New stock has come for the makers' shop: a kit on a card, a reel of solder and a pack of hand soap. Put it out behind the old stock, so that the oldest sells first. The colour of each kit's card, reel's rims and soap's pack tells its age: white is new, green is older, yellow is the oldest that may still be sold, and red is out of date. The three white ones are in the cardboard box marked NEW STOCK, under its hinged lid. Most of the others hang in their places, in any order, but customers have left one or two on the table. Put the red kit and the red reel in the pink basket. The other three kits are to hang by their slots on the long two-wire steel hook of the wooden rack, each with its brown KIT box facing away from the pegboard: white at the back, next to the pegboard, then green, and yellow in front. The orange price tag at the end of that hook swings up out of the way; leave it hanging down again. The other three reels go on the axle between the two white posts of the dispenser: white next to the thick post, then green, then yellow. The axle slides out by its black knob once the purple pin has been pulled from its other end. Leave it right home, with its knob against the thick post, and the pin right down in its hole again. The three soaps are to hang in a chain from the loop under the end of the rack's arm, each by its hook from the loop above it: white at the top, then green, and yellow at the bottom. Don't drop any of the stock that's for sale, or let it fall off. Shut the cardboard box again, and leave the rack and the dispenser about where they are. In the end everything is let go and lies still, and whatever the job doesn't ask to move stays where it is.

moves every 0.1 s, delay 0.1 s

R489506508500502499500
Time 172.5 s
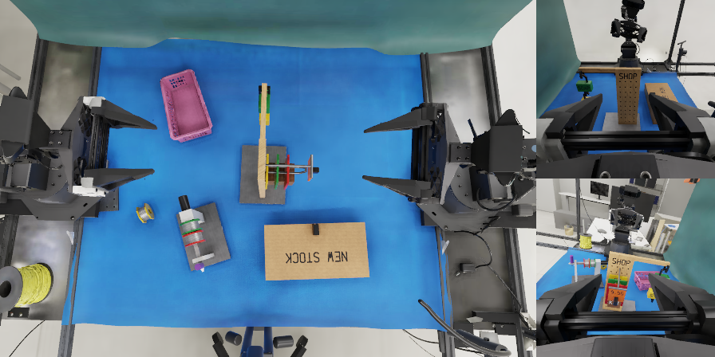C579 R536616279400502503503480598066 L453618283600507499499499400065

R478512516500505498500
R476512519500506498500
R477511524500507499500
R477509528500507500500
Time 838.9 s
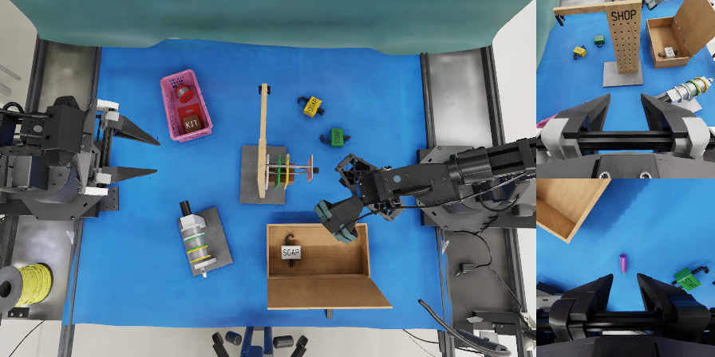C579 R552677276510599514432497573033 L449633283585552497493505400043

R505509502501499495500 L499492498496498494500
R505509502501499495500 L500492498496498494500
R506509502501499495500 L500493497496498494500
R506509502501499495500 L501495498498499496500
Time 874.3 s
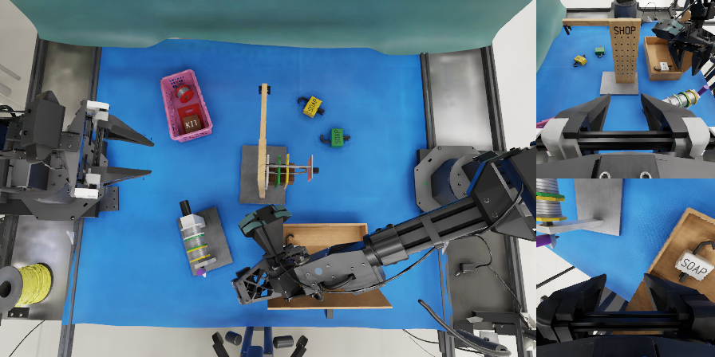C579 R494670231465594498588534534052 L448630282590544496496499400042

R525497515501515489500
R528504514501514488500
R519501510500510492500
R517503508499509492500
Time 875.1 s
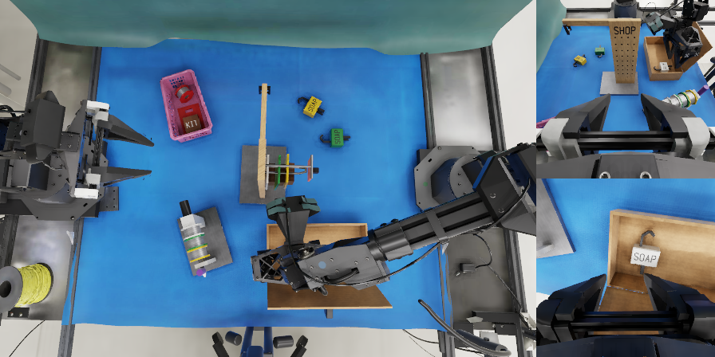C579 R507674237487599503599513510052 L448630282590544496496499400042

R510503505498506495500
R509503504498506495500
R509504505499505495500
R508503505499505495500
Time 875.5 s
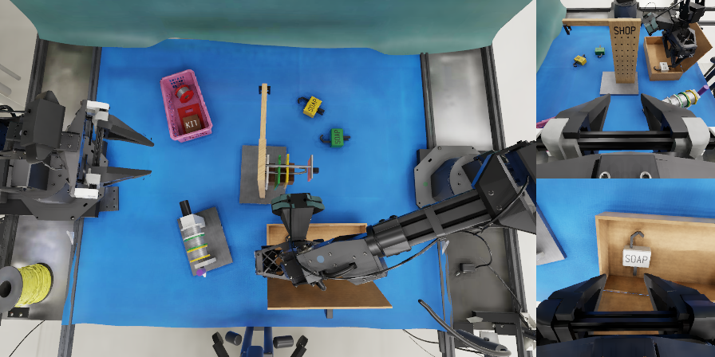C579 R509675238491600502599509505052 L448630282590544496496499400042

R510506504499505494500
R508505504499505495500
R506505504500503496500
R505504503500502497500
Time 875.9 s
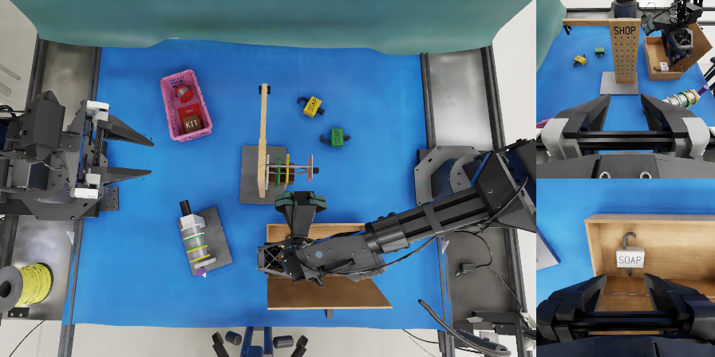C579 R510675238495600500600505501052 L448630282590544496496499400042

R503504503
R503503502
R503504503
R503503502
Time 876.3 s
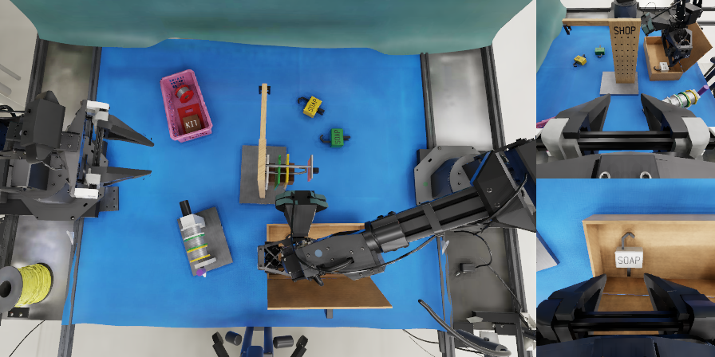C579 R511676239496600500600504500052 L448630282590544496496499400042

R503504502
R503504503
R503504502
R503503502
R503503503
R503504502
R502503503
R501501502
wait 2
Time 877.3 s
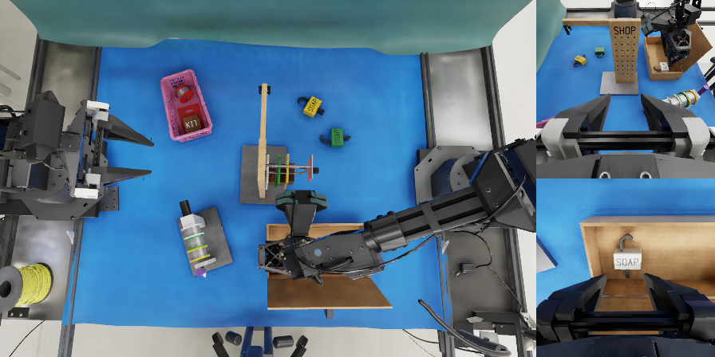C579 R511676239497600500600503500052 L448630282590544496496499400042

hold
R501507501
R502511502502501499500
R502513502
R502508501
R501507500501499499500
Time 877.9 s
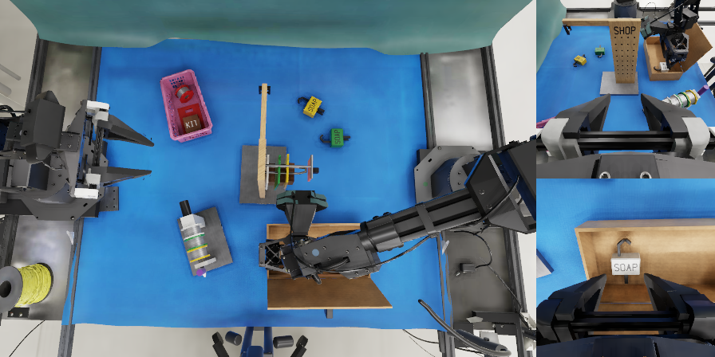C579 R512679240498600502600502499053 L448630282590544496496499400042

R501508501
R501509501501500499500
R500509501501500499500
R501508501
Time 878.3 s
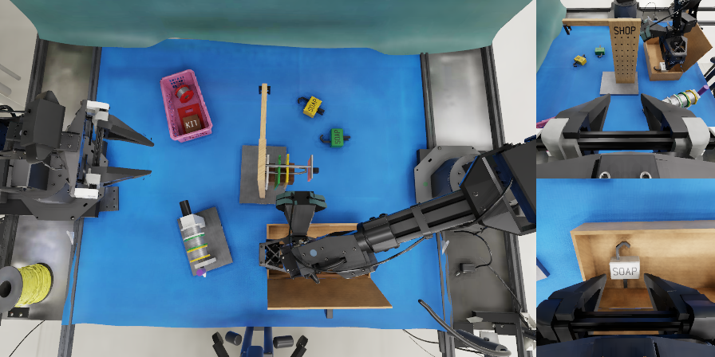C579 R512682240500600502600500499053 L448630282590544496496499400042

R501505501
hold
R499500500
hold
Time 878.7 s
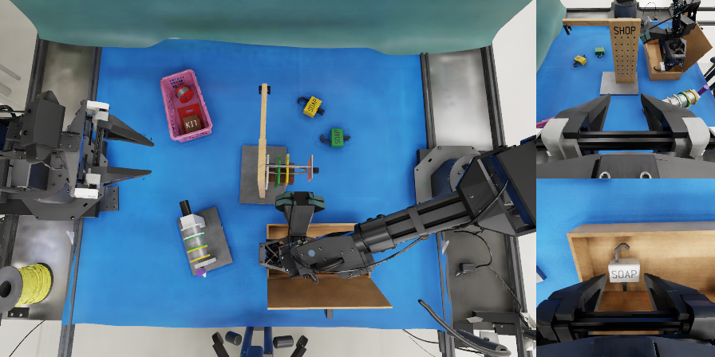C579 R512683240500600503600500499053 L448630282590544496496499400042

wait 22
R500504500
R500506500
R500509500
R501508501
R502509500
R502510500501499500500
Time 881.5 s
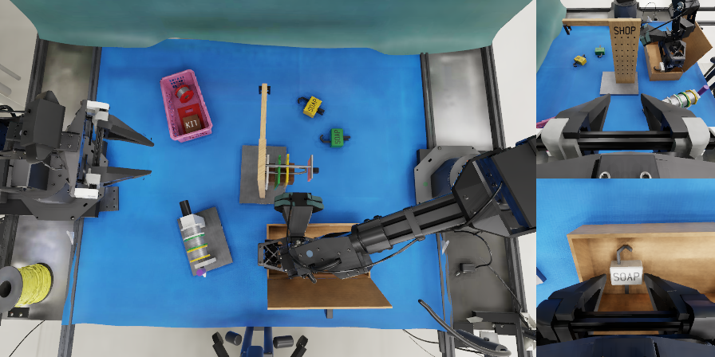C579 R511685240499600503600501499053 L448630282590544496496499400042

R503511500
R503509501
R505507501
R505506501
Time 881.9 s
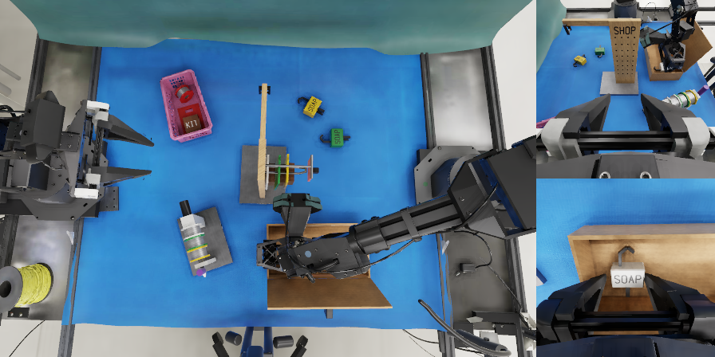C579 R510686240498600503600502499053 L448630282590544496496499400042

R505506501
R505506501
R505506501
R505506501
R505506501
R505506501
R505506501
R505506501
R505506501
R504505501
R504505502
